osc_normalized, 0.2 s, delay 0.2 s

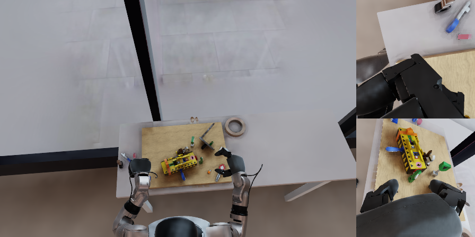R 308 -181 149, 30 75 -59, 90 -2 43, 55, tips -14 43 129, -15 107 126, -47 34 57. L 284 160 111, -2 7 -100, 99 -13 -3, 23, tips 24 61 120, 28 91 124, 51 33 44. Camera -41 -21 1173, 49 0 -87, -3 -100 -2

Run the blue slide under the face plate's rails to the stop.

[0.000, 0.000, 0.000, 0.000, 0.000, 0.000, -0.26, 0.000, 0.000, 0.000, 0.000, 0.000, 0.000, 0.000, 0.000, 0.000, -0.014, 0.032, -0.004, 0.023, -0.012, 0.078, 0.38, 0.000, 0.000, 0.000, 0.000, 0.000, 0.000, 0.000, 0.000, 0.000]
